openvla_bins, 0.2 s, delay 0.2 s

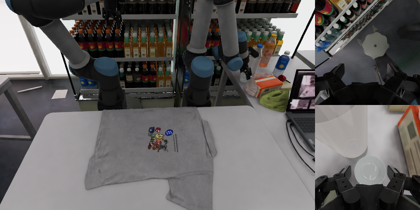R 566 -195 1299, 41 65 64, 18 63 -75, 72. L -270 -477 1222, -1 78 62, 78 40 -49, 85. Camera 738, 1 -76 -65

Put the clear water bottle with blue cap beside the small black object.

125 123 123 128 128 128 216 128 128 128 128 128 128 255
